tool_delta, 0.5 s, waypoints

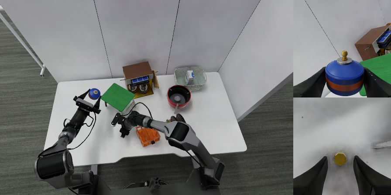R -131 1007 376, -32 94 12, 34 -1 94, 42. L -274 785 481, 32 9 94, 81 48 -32, 58. Camera 1035, 0 86 51, 100 0 0

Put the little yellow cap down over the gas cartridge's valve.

R501500509499500502499 L500500500500500500460
